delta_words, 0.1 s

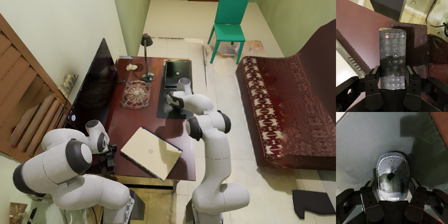R 73 1179 865, -11 99 10, -66 1 -75, 57. L -403 1138 424, 4 98 -17, -95 -1 -31, 44. Camera 1211, -1 83 56, 100 1 0

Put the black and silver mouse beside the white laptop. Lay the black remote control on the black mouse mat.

R right 1 up 33 near 4 tipaway 0 close 40 L right 21 up 37 away 24 tipaway 1 ccw 3 close 40
